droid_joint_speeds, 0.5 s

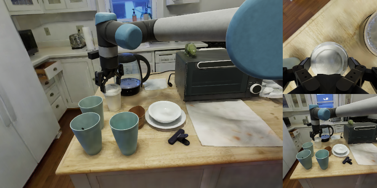R joints -176 -30 34 -102 -89 -9, 879 201 119, 13 3 -99, 22 -97 0, 85. Camera 302 466 409, 70 -53 -48, -63 -77 -6

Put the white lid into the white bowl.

[0.00, 0.00, 0.00, 0.00, 0.00, 0.00, 0.47]
